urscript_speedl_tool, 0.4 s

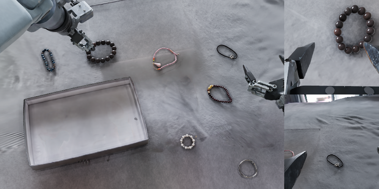R 326 718 395, -27 27 92, 96 -1 29, 101. L -148 801 498, 25 94 23, 67 1 -74, 72. Camera 862, 2 92 38, 100 -2 0

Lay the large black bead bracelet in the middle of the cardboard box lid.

speedl(in_tool([0.000, 0.000, 0.000, 0.00, 0.00, 0.00]), a=5) # right
rq_move(0) # right
speedl(in_tool([0.022, -0.008, 0.053, 0.02, 0.00, -0.02]), a=5) # left
rq_move(169) # left
